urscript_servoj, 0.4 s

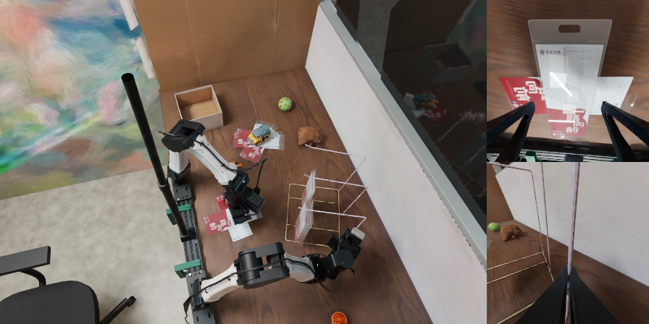R joints -4 126 72 42 -41 -7, 568 -175 149, 78 61 -16, 62 -79 -1, 3. L joints -47 101 59 -50 1 -53, 199 41 40, -2 2 -100, 12 -99 -2, 91. Camera 101 -458 1240, 13 51 -85, 97 -24 0
servoj([-0.0655, 2.2057, 1.2533, 0.7353, -0.7233, -0.1217]) # right
rq_move(247) # right
servoj([-0.8236, 1.7670, 1.0374, -0.8675, 0.0183, -0.9169]) # left
rq_move(1) # left

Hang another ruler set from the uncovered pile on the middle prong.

rq_move(255) # right
servoj([-0.8220, 1.8008, 1.0071, -0.8018, 0.0209, -0.9156]) # left
rq_move(0) # left
